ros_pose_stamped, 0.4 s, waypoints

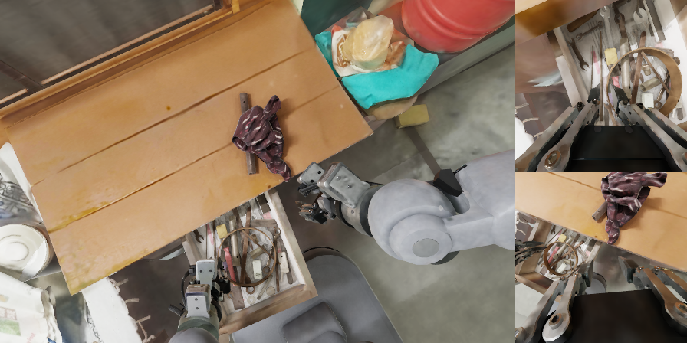R 363 -131 105, 31 15 -94, 44 -90 0, 50. L 328 130 -59, 41 -20 -89, -46 -89 -1, 21. Camera 358 -12 751, 15 -8 -99, -49 -87 0
right_pose: {position: {x: 0.3626, y: -0.1315, z: 0.1046}, orientation: {x: -0.960, y: -0.222, z: -0.169, w: 0.039}}
right_gripper: {position: 0.0496}
left_pose: {position: {x: 0.3278, y: 0.1303, z: -0.0595}, orientation: {x: 0.945, y: -0.230, z: 0.228, w: 0.053}}
left_gripper: {position: 0.0205}

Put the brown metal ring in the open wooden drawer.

right_pose: {position: {x: 0.3628, y: -0.1316, z: 0.1046}, orientation: {x: -0.960, y: -0.222, z: -0.169, w: 0.039}}
right_gripper: {position: 0.0501}
left_pose: {position: {x: 0.3327, y: 0.1391, z: 0.0435}, orientation: {x: 0.944, y: -0.231, z: 0.231, w: 0.055}}
left_gripper: {position: 0.0207}
